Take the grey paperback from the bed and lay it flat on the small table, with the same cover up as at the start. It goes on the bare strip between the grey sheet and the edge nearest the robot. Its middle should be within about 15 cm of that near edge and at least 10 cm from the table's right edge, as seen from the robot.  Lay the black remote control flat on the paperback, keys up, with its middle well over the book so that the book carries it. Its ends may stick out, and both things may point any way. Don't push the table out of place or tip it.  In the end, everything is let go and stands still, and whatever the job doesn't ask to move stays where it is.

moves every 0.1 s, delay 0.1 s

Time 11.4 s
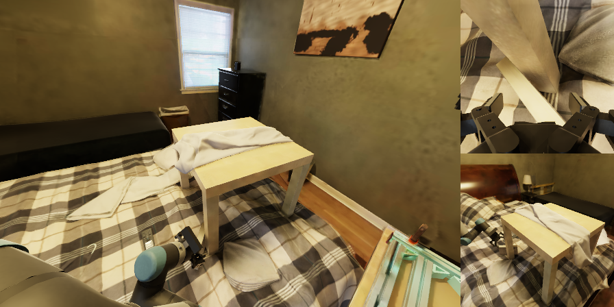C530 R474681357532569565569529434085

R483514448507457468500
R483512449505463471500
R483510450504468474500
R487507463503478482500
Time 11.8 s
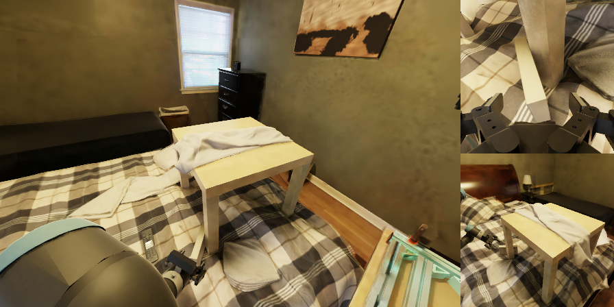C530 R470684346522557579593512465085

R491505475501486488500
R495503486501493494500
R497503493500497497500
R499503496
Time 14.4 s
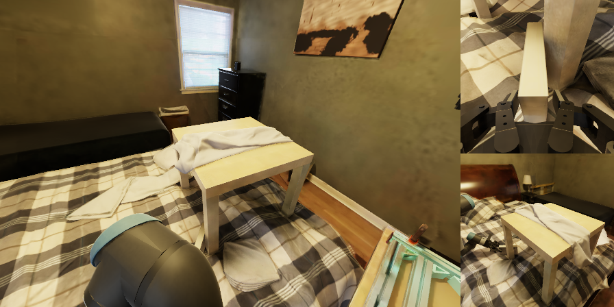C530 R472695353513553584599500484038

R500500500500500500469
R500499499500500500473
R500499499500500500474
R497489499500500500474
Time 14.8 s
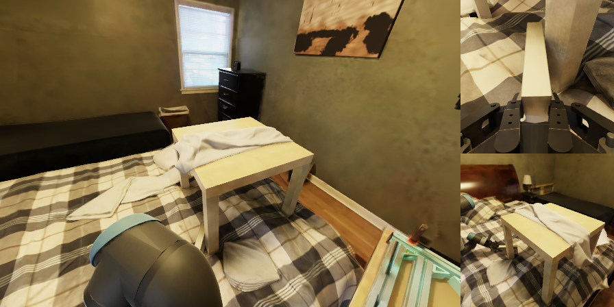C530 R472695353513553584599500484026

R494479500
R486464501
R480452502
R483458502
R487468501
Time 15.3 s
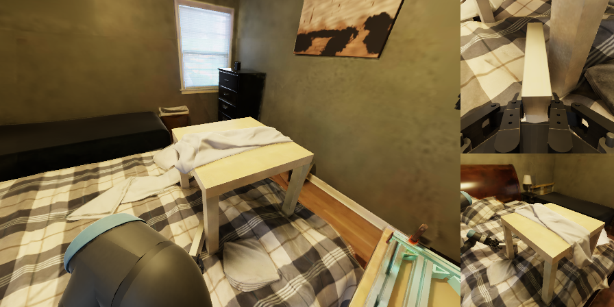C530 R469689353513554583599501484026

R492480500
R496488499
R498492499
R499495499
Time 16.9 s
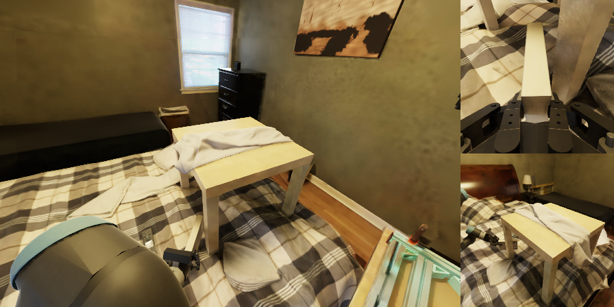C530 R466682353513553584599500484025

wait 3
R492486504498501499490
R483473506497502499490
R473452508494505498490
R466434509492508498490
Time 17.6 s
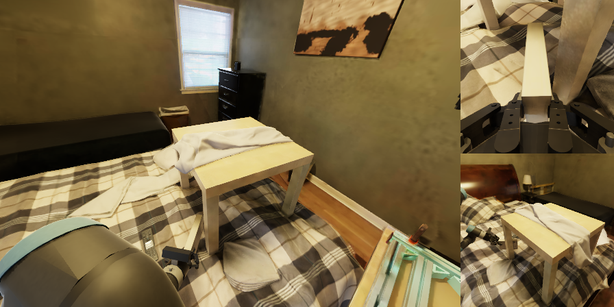C530 R465680354514554583599500484025

R461416507489511497490
R459402505487514496490
R459392500485514493490
R459386495484514490490
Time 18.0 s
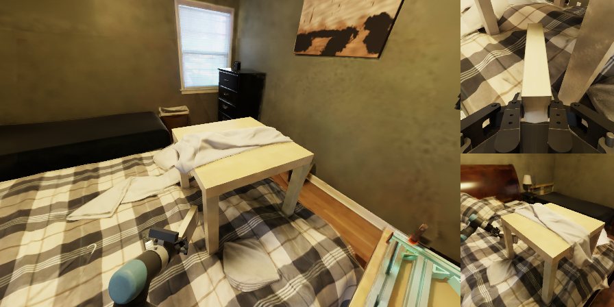C530 R456663357521561576597496476025

R460382489483512487490
R462380484482510484490
R465378481482508480490
R468377479482506477490
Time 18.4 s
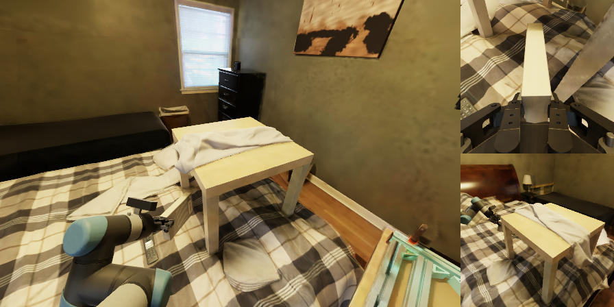C530 R447637356535569564593483468025

R475375481484506474490
R481374484487506472490
R495375494489509469490
R507376504491511467490
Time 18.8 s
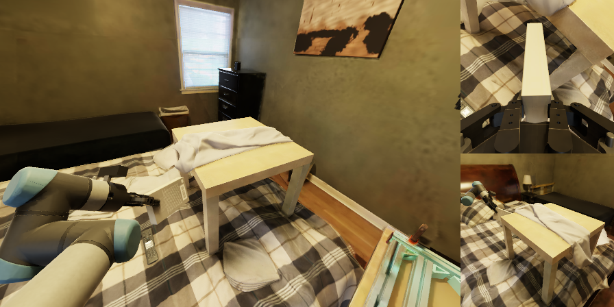C530 R440608352552568551585459467025

R529392523486512466490
R548408539481512465490
R566433553473511467490
R579453562467511469490
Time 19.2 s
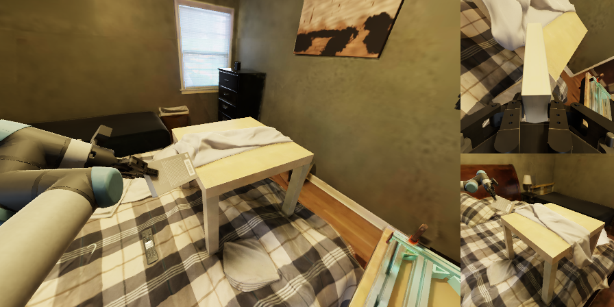C530 R446582357574555539567434466025

R589471567463510472490
R594484569460509474490
R595495567459507477490
R594503564459506480490
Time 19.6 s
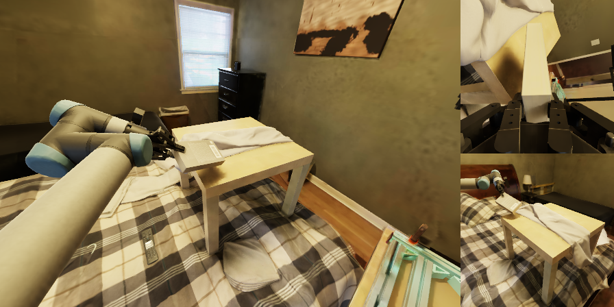C530 R465573373588544517546413484025

R584514555464505483490
R574522547469504486490
R555528534478503491490
R539531524486502494490
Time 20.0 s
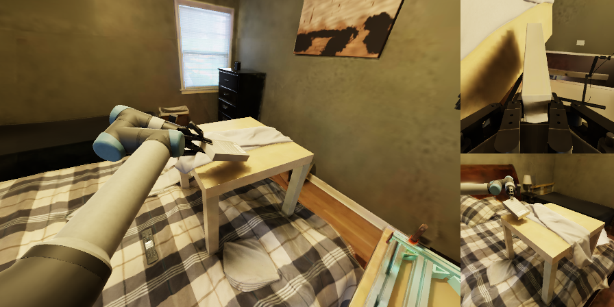C530 R486576387594533502532406510025

R524529514493501497490
R514526507497501498490
R508520503
R504515501
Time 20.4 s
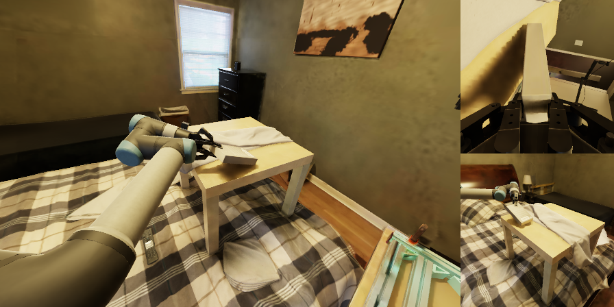C530 R493582391596529498529406518025

R503511500
R502509500
R502508500
R502507500
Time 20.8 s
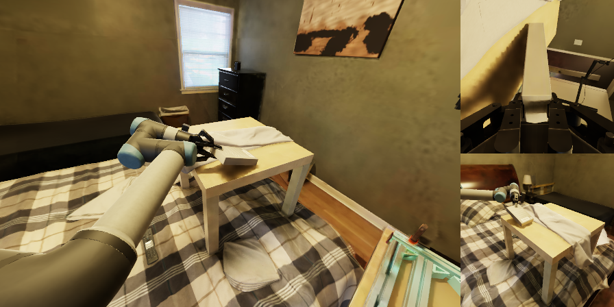C530 R493584391596529498529406517023

R502507500
R502506500
R502506500
R502506500
R501506500
R501506500
R501505500
R501505500
R501505500
R501505501
R501505501
R501505501
R501504500
R501504500
R501504500
R501504500
R501504500
R501504500
R501504500
R501504500
R501504500
R501504500
R501504500499500501523
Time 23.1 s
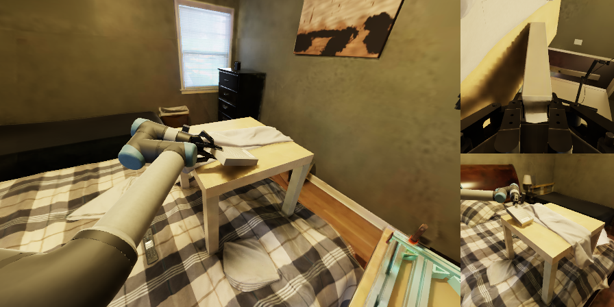C530 R493585391596528498528406517024

R501504500499500501523
R501504500499500501523
R501503500499500501523
R501503500499500501523
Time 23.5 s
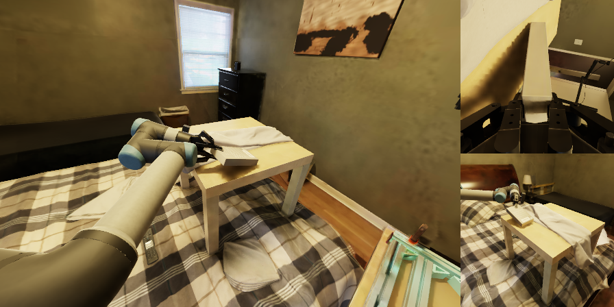C530 R493585391596529498529406517031

R500502500499500500509
R500500500
hold
hold
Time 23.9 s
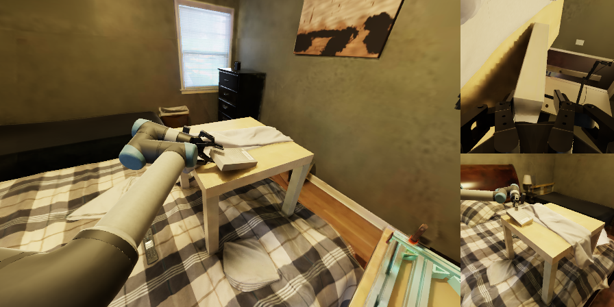C530 R493586392596529498529406518047

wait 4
R502501499503501505506
R504504498505502509506
R506506497508503515514
R508507495510504519514
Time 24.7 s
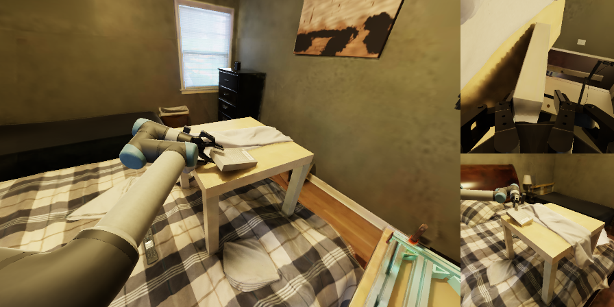C530 R494587392595532497532407517049

R509506494511505521519
R509506493512506522516
R506505491512506523518
R504504490511506524515
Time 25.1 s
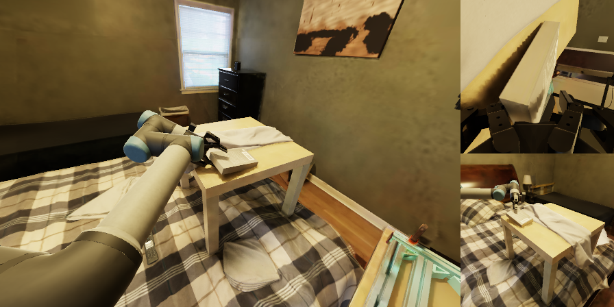C530 R496590391588547497547412509064

R495503486509505525514
R487502482507503526510
R477500477505502525508
R470499474504501523505
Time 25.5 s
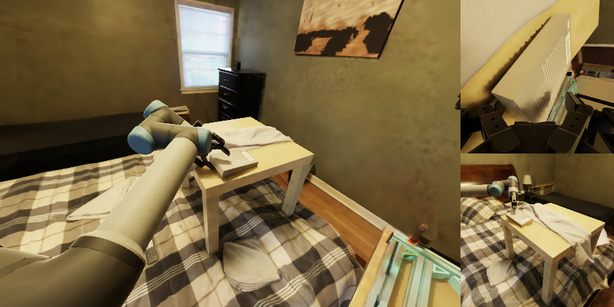C530 R496592388577564497564423501077

R454496470502500518500
R440493466500499513500
R424510467494496511500
R412528470489493511500
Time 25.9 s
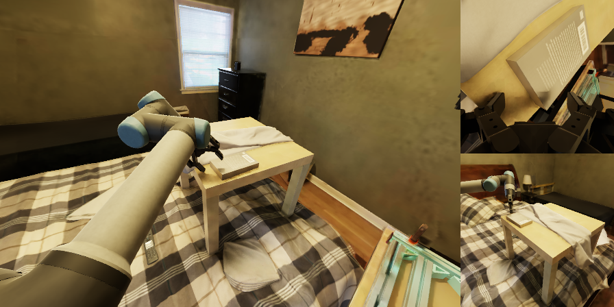C530 R486592382565576498576435500081

R406548474485489513500
R404563478482487514500
R408575483480486516500
R412583488479485516500
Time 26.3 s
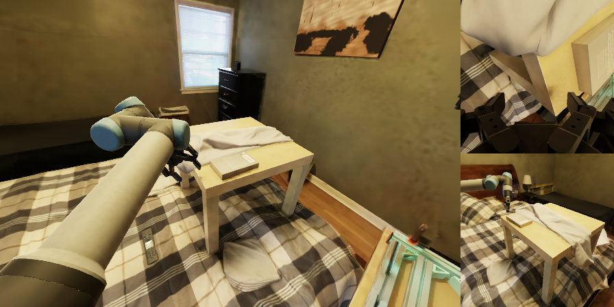C530 R465602376558581494581443513081

R419593494478486517500
R425599499478486518500
R430604503479488518500
R433607505480489517500
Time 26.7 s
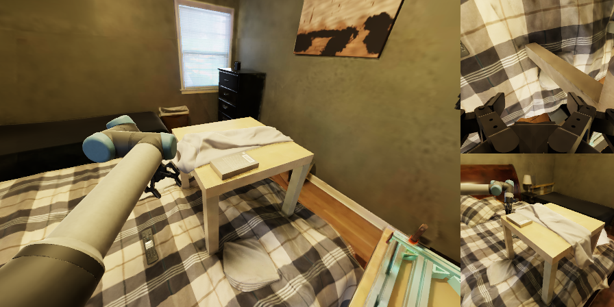C530 R446623374548587485585458532081

R434608507481491517500
R434608508483492516500
R435608509485493516500
R435608510487493515500
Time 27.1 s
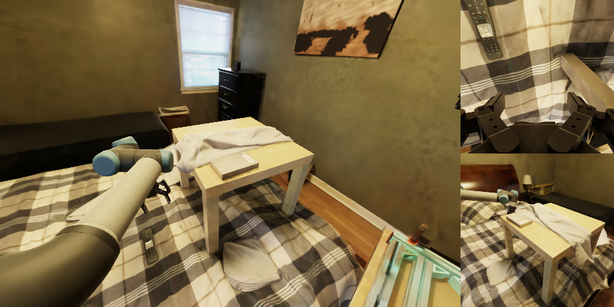C530 R430649376537589474586476544081

R438602510489494515500
R441597510491495514500
R450582509493496512500
R457568508495497510500
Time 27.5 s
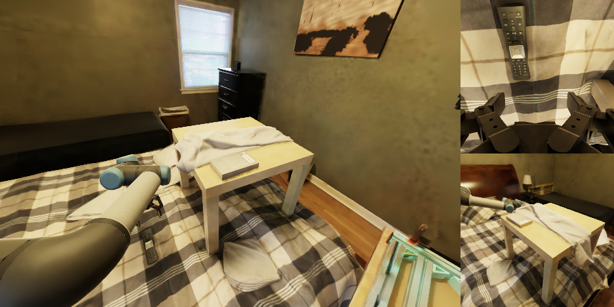C530 R416674378528590467586492550081

R470547505497498507500
R480529504498499505500
R488516502499499503500
R493508502
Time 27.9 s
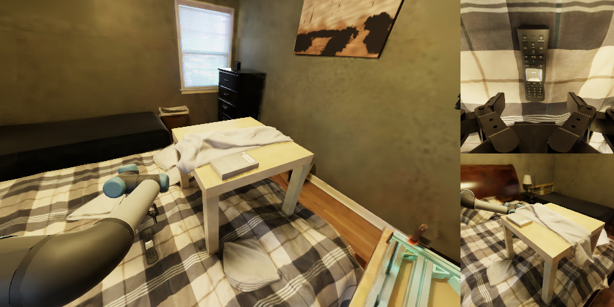C530 R408687379523590464585499552081

R495504501
R496502501
R497500501
R498500501
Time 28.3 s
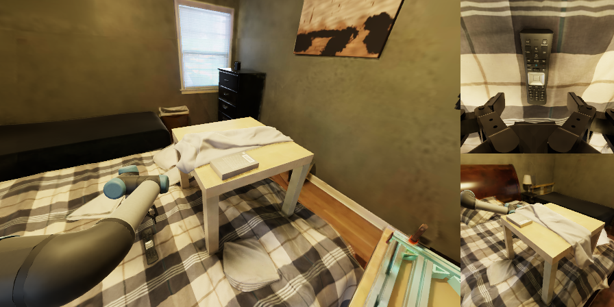C530 R407689380522591464585500553081

hold
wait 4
R504513495
R507526491
R511541486
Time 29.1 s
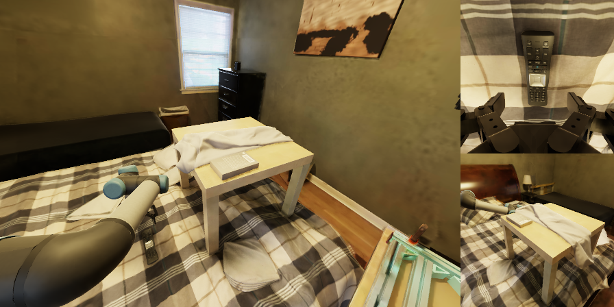C530 R407689380522591464585500553081

R514551483500499500500
R515551482500499499493
R515549481500499499493
R512537485499499499493
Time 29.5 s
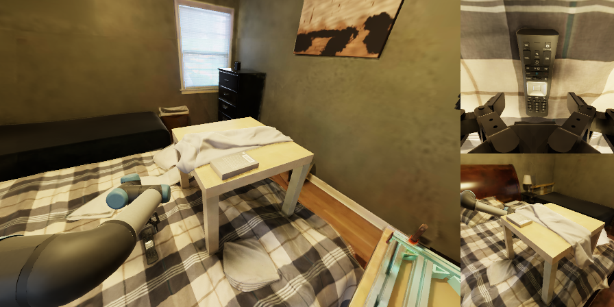C530 R409700376522591465585500553081

R509526489
R506516492
R504510495
R504506496500500500460
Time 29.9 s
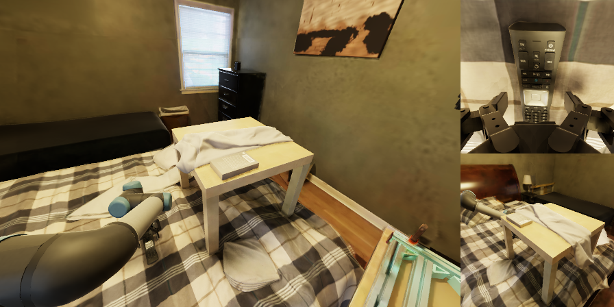C530 R411707374523591465584500554074

R503505497500501500460
R503503498500501500460
R503502498
R502501498500500500460
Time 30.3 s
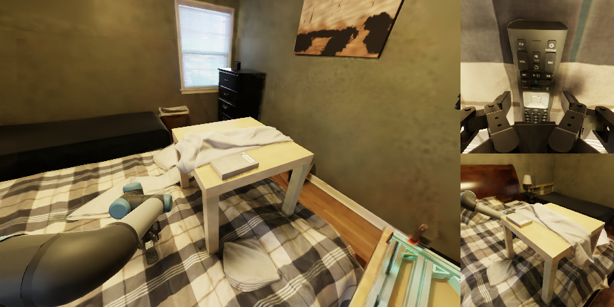C530 R411708373523591465584500554059

R502500499500500500460
R501489499499500500460
R501478499499500500460
R501467499499500500460
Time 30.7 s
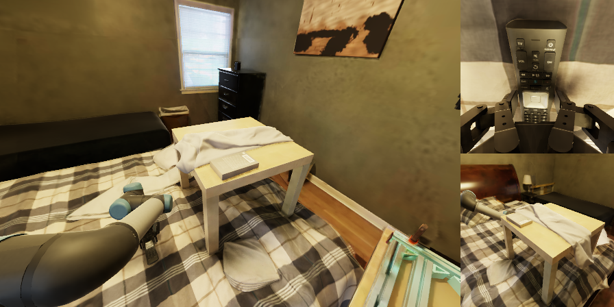C530 R411708373523591464584500554048

R500457501
R500463502
R500471502
R500481503
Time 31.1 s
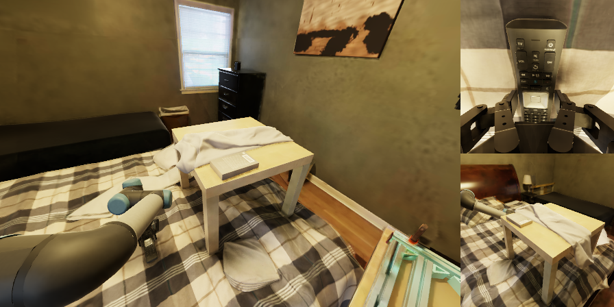C530 R412701372523590463585500553047

R499487503
R499490503
R499492503
R499493502
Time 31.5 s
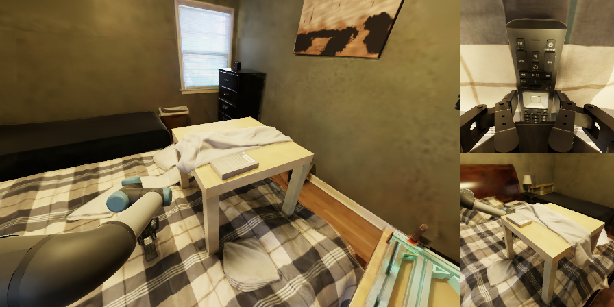C530 R412698372523590463585500553047

R499495502
R499497501
hold
hold
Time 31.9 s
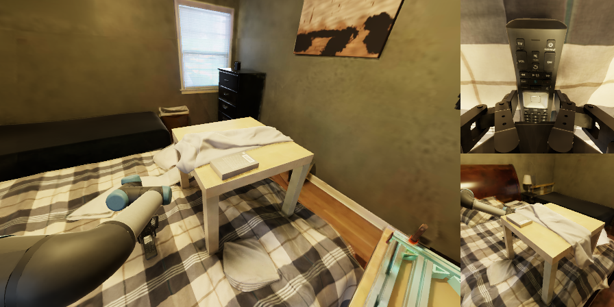C530 R412696373523591464584500553047

hold
R500502499
R500502499
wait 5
R504485500500497501490
R508469500499495502490
R515445501499490503490
R521426501499487504490
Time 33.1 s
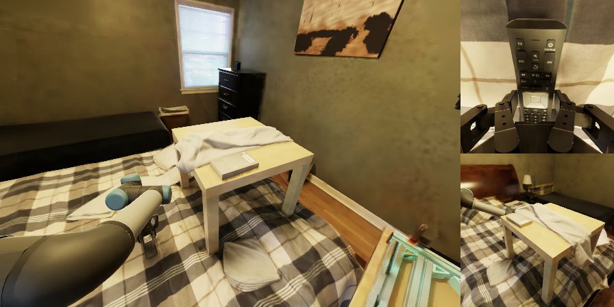C530 R412694373523591464583501555047

R527407502500484505490
R531394503500481506490
R534386503502479506490
R535381503503478506490
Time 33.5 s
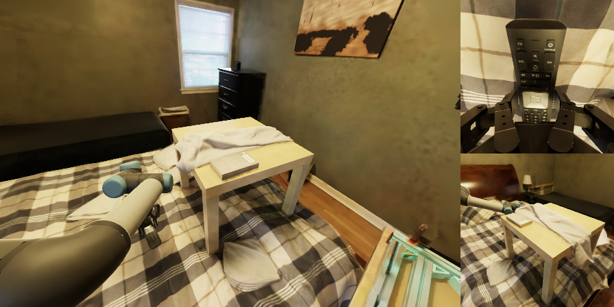C530 R417675373523591466575505565047

R537379503504476506490
R538378502505476505490
R539378502507475504490
R541378501508475503490
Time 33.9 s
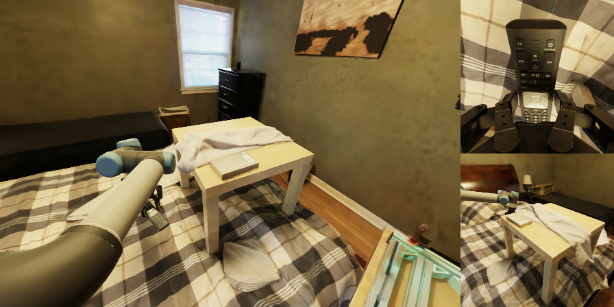C530 R425647374524593473561507579047

R543379501510475501490
R545380501511475500490
R551383503512474498490
R556385505512474496490
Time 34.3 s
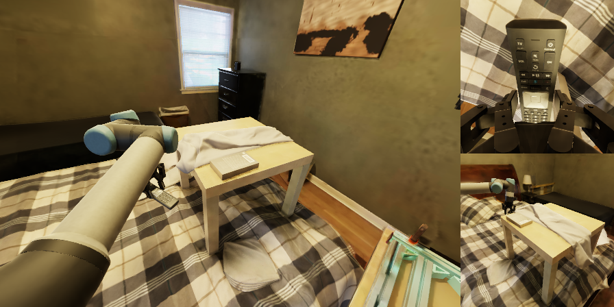C530 R435619375526595486543502590047

R569396510510471495490
R580405515509468494490
R593422521506465493490
R603436526503462493490
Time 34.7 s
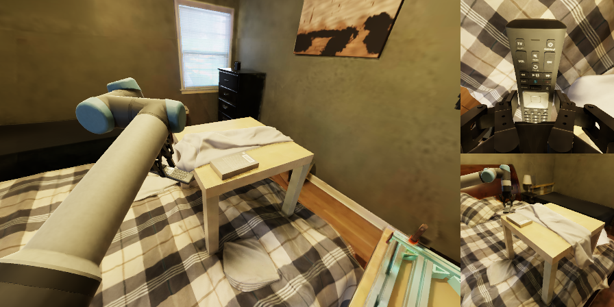C530 R450594377531595501520493598047

R611453529501460492490
R616466531498458492490
R616481532496457491490
R614492532495457491490
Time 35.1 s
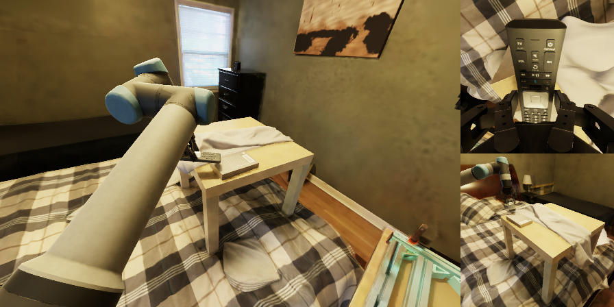C530 R472582383533594512491491599047

R601505529495462491490
R589516527495468491490
R565525521497478493490
R546531516498487496490
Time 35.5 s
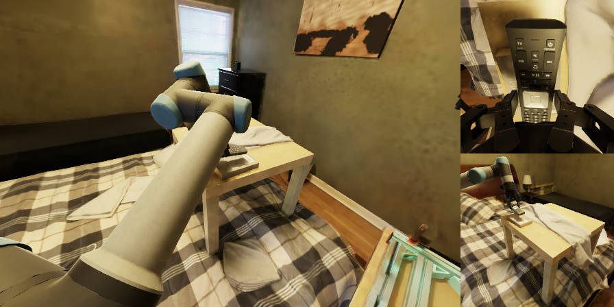C530 R499582391535591521454497589047

R528532510499493498490
R516532506499497499490
R509524503
R505517501
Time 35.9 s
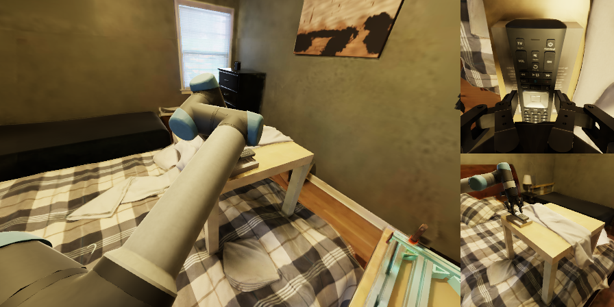C530 R507588394535591523447500585047

R504509500
R503504500
R503502499
R503501499
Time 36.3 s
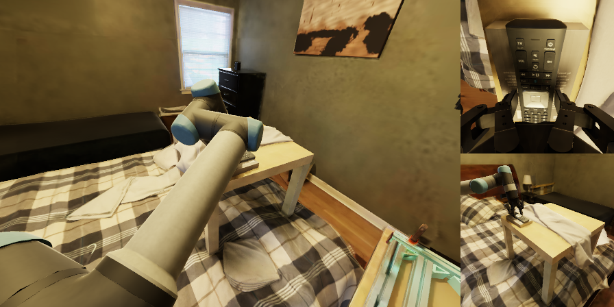C530 R508591395535591523446500584047

R503501499
R502501499
R502501499
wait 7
R502500499500500500524
R502500499500500500524
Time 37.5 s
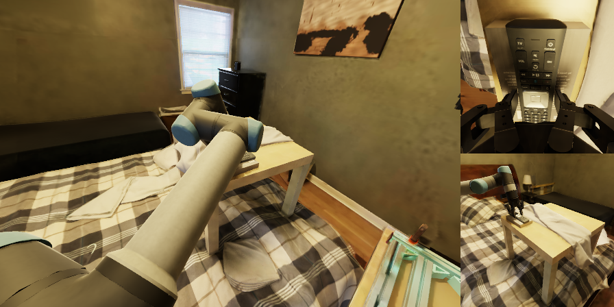C530 R508592395536591523446500584047

R502500499500500500524
R502500499500500500524
R501500499500500500524
R501500500500500500510
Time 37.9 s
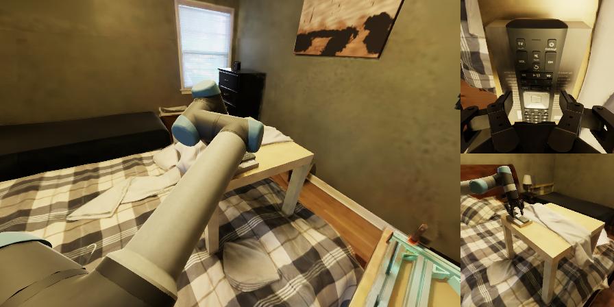C530 R508592394536591523446500584066

hold
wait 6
R495482497500500500508
R491466494500500500508
R476449485500500500514
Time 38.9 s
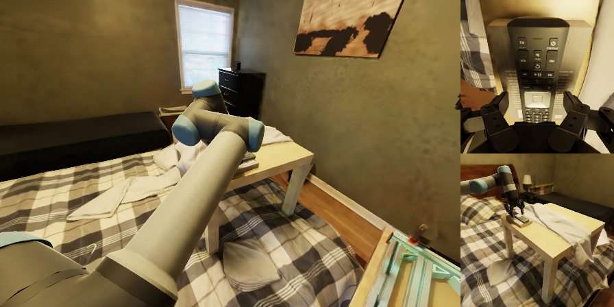C530 R508591394536591523446500584071

R462438477500500500514
R453441471500500500510
R447447467500500500506
R458463473
